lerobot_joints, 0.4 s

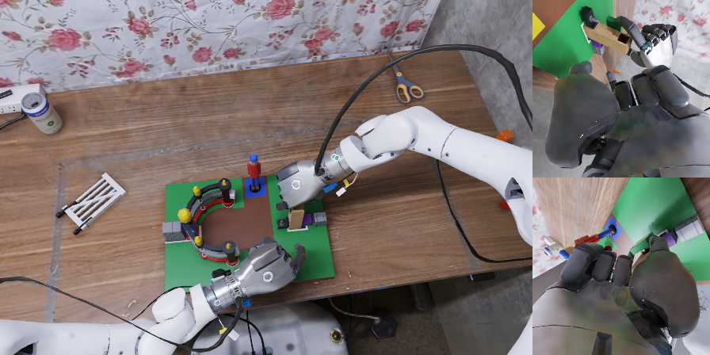R joints 29 -50 -106 -84 -71 47 -30, 508 -102 100, 38 -2 -92, -6 -100 0, 37, tips -70 -141 226, -67 -192 229, -24 -140 128, -9 -151 127, 10 -155 115. L joints -12 53 134 -119 78 40 29, 378 -57 118, 67 -34 -66, 25 -74 63, 33, tips -68 152 208, -68 195 209, -31 151 116, -11 156 108, 6 158 101. Camera 112 38 1037, 45 -8 -89, -17 -98 0
{"right_j1.pos": 28.9, "right_j2.pos": -49.6, "right_j3.pos": -105.7, "right_j4.pos": -84.2, "right_j5.pos": -71.1, "right_j6.pos": 46.5, "right_j7.pos": -29.6, "right_grip.pos": 39, "right_thumb_x.pos": -70.1, "right_thumb_y.pos": -141.5, "right_thumb_z.pos": 225.6, "right_index_x.pos": -67.2, "right_index_y.pos": -191.5, "right_index_z.pos": 228.6, "right_middle_x.pos": -23.8, "right_middle_y.pos": -140.1, "right_middle_z.pos": 127.6, "right_ring_x.pos": -8.9, "right_ring_y.pos": -151.2, "right_ring_z.pos": 126.9, "right_little_x.pos": 10.0, "right_little_y.pos": -154.8, "right_little_z.pos": 115.2, "left_j1.pos": -12.0, "left_j2.pos": 52.8, "left_j3.pos": 133.7, "left_j4.pos": -118.9, "left_j5.pos": 78.3, "left_j6.pos": 40.1, "left_j7.pos": 28.9, "left_grip.pos": 35, "left_thumb_x.pos": -68.0, "left_thumb_y.pos": 152.0, "left_thumb_z.pos": 208.2, "left_index_x.pos": -67.7, "left_index_y.pos": 195.1, "left_index_z.pos": 209.2, "left_middle_x.pos": -30.5, "left_middle_y.pos": 151.2, "left_middle_z.pos": 115.5, "left_ring_x.pos": -10.7, "left_ring_y.pos": 155.9, "left_ring_z.pos": 108.2, "left_little_x.pos": 5.9, "left_little_y.pos": 158.2, "left_little_z.pos": 101.2}

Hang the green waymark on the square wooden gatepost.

{"right_j1.pos": 28.8, "right_j2.pos": -50.4, "right_j3.pos": -105.7, "right_j4.pos": -84.7, "right_j5.pos": -70.4, "right_j6.pos": 46.5, "right_j7.pos": -29.5, "right_grip.pos": 0, "right_thumb_x.pos": -70.1, "right_thumb_y.pos": -141.5, "right_thumb_z.pos": 225.6, "right_index_x.pos": -67.1, "right_index_y.pos": -191.5, "right_index_z.pos": 228.6, "right_middle_x.pos": -23.8, "right_middle_y.pos": -140.1, "right_middle_z.pos": 127.6, "right_ring_x.pos": -8.9, "right_ring_y.pos": -151.2, "right_ring_z.pos": 126.9, "right_little_x.pos": 10.0, "right_little_y.pos": -154.8, "right_little_z.pos": 115.2, "left_j1.pos": -12.0, "left_j2.pos": 52.8, "left_j3.pos": 133.7, "left_j4.pos": -118.9, "left_j5.pos": 78.3, "left_j6.pos": 40.1, "left_j7.pos": 28.9, "left_grip.pos": 33, "left_thumb_x.pos": -68.0, "left_thumb_y.pos": 152.0, "left_thumb_z.pos": 208.2, "left_index_x.pos": -67.8, "left_index_y.pos": 195.1, "left_index_z.pos": 209.2, "left_middle_x.pos": -30.5, "left_middle_y.pos": 151.2, "left_middle_z.pos": 115.5, "left_ring_x.pos": -10.8, "left_ring_y.pos": 155.9, "left_ring_z.pos": 108.1, "left_little_x.pos": 5.9, "left_little_y.pos": 158.3, "left_little_z.pos": 101.1}
